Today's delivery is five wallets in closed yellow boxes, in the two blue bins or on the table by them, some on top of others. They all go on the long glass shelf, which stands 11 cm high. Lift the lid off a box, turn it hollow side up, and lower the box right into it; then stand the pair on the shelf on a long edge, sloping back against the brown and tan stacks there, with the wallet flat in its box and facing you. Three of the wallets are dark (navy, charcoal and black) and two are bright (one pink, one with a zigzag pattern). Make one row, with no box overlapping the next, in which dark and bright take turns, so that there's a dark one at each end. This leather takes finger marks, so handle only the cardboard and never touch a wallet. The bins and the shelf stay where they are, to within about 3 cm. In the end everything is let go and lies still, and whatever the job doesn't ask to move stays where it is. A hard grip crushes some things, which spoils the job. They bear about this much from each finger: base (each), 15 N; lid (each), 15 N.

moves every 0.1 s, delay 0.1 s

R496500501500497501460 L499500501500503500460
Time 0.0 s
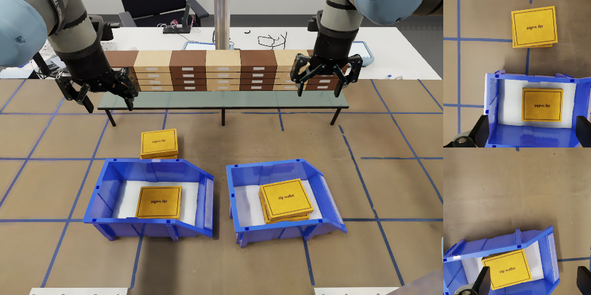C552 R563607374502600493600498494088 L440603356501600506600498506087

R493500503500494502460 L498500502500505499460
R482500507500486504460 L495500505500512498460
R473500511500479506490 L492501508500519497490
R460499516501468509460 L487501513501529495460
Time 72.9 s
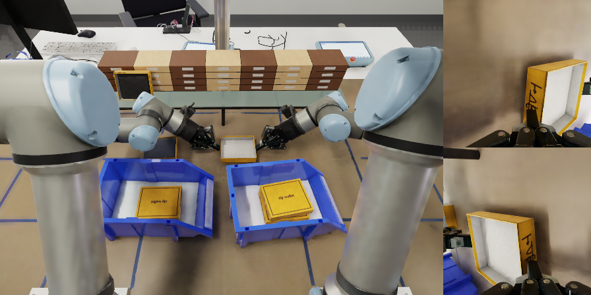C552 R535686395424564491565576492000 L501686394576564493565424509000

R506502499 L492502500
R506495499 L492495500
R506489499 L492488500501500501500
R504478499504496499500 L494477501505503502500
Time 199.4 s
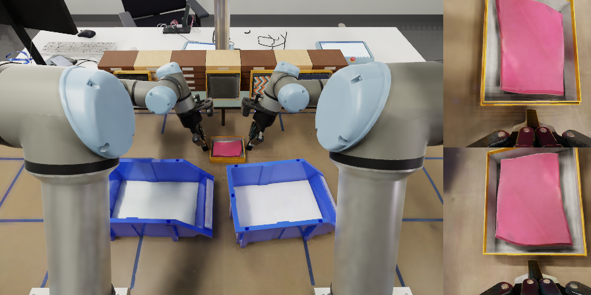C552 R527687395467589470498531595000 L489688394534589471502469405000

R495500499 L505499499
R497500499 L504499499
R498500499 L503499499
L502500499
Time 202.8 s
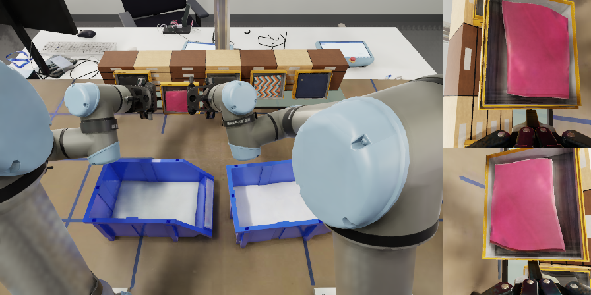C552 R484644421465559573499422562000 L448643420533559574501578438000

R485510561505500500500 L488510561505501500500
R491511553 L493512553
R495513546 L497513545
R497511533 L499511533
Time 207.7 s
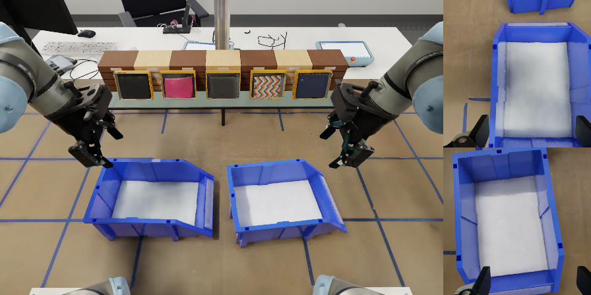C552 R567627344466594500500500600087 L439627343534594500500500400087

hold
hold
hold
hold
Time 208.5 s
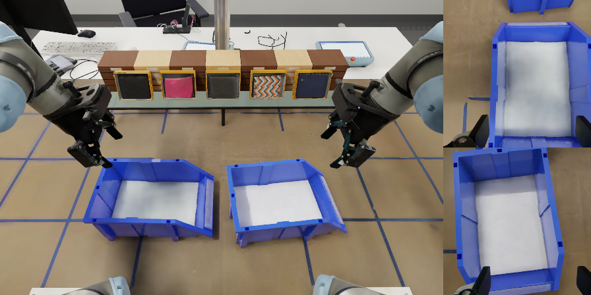C552 R568626344466594500499500600087 L439627343534594500500500400087

hold
hold
hold
hold
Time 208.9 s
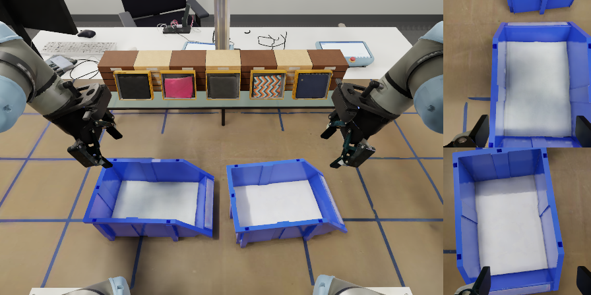C552 R567626344466594500500500600087 L439626343534594500500500400087

hold
hold
hold
hold
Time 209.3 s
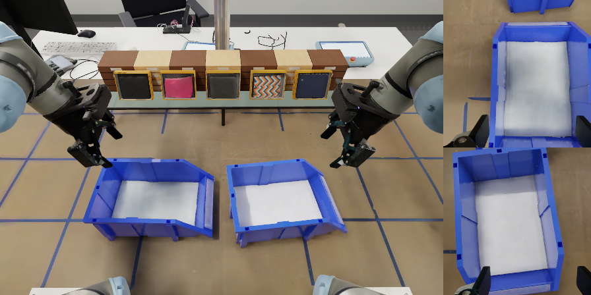C552 R567626344466594500500500600087 L439626343534594500500500400087

done
